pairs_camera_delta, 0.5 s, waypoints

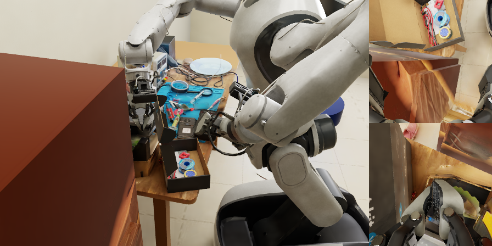R -133 19 1073, 9 100 -3, -99 8 -14, 0. L 90 35 913, -32 16 93, 87 45 22, 120. Camera 786, 0 -84 -54

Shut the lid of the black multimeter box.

R: position x=+65 y=-6 z=+9 rotation rx=+0.1 ry=-0.5 rz=-0.4 | L: position x=+0 y=+0 z=+0 rotation rx=+0.0 ry=-0.1 rz=+0.0 grip=+1
